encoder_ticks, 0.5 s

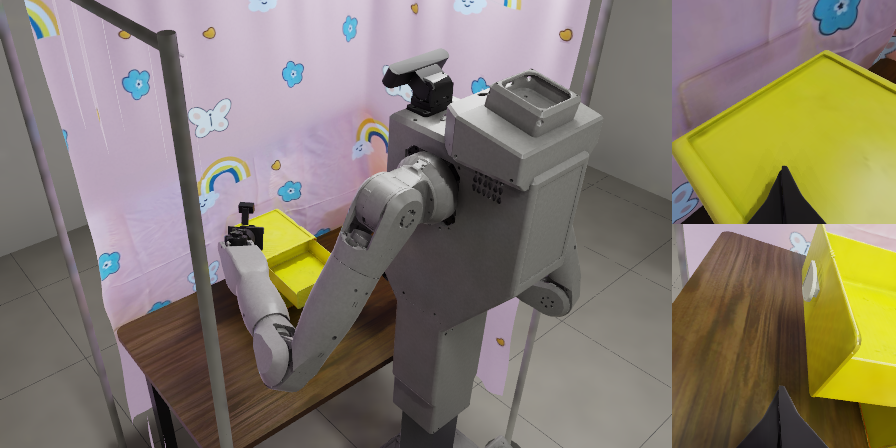R joints 26 -8 10 117 25 10 72, 296 22 164, 9 92 -39, 96 3 29, 0. L joints 3 35 -15 -101 21 26 31, 604 187 233, 64 -64 -42, -71 -71 -1, 0. Camera -818 1019 1379, 64 -52 -56, -63 -78 0
2345,1955,2164,3383,2333,2160,2867,0,2087,2444,1882,895,2290,2346,2400,0

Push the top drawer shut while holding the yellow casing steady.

2329,2026,2159,3324,2243,2157,2845,0,2091,2444,1879,899,2292,2356,2404,0
